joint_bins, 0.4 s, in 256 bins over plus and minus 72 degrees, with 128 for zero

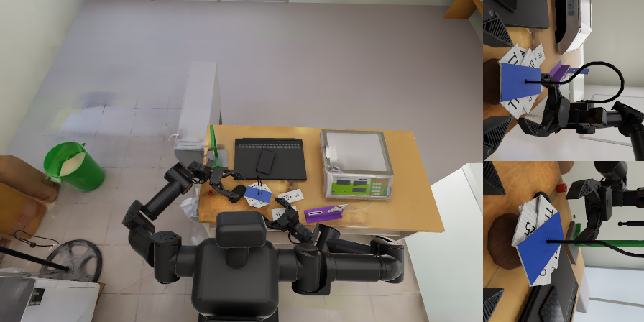R joints 140 -92 -83 -135 -41 -22 -19, 315 -119 30, 67 67 -31, 71 -71 0, 103. L joints -38 44 -47 -98 42 5 -69, 374 -4 86, -27 -94 -21, -96 27 0, 85. Camera -115 -23 1255, 48 2 -88, 4 -100 0

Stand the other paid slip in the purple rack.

127 124 127 130 127 130 127 255 128 128 128 128 128 128 128 210
